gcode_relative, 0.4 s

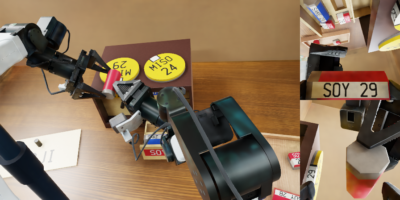R 348 44 237, 50 86 11, -24 2 97, 62. L 358 87 258, 11 -77 -63, 98 -4 21, 75. Camera -116 -201 700, 66 24 -71, 18 -97 -16

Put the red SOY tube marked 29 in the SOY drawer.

T1 G91 G1 X-14.9 Y-33.1 Z-8.4 A2.8 B11.4 C-4.1 S62.3
T2 G91 G1 X-0.6 Y-11.7 Z-3.0 A8.7 B-6.5 C-6.0 S34.7
